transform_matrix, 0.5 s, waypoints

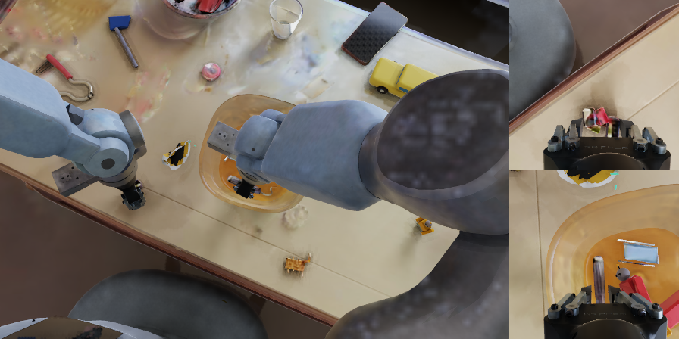R 398 -110 29, 2 9 -100, 97 -22 0, 24. L 321 121 15, -7 7 -99, 73 68 0, 51. Camera 205 -155 869, 26 4 -96, 24 -97 2
right matrix: 0.223 0.975 0.019 0.398 0.970 -0.224 0.094 -0.110 0.096 -0.003 -0.995 0.029; gripper: 0.024
left matrix: -0.677 0.732 -0.069 0.321 0.729 0.681 0.075 0.121 0.102 0.001 -0.995 0.015; gripper: 0.051

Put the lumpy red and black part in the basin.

right matrix: 0.224 0.974 0.019 0.398 0.970 -0.225 0.094 -0.121 0.096 -0.002 -0.995 0.121
left matrix: -0.766 0.638 -0.075 0.324 0.634 0.770 0.068 0.109 0.101 0.005 -0.995 0.055; gripper: 0.036
